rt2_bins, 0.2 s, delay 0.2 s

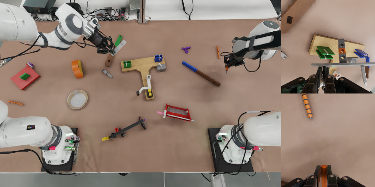R 467 -582 85, -4 1 -100, -31 -95 0, 13. L 522 207 180, -13 -58 -80, 51 -73 45, 7. Camera -53 19 934, 35 1 -94, 0 -100 -1

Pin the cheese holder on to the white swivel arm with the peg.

0 130 151 130 126 133 110 254 117 112 130 123 141 142 254
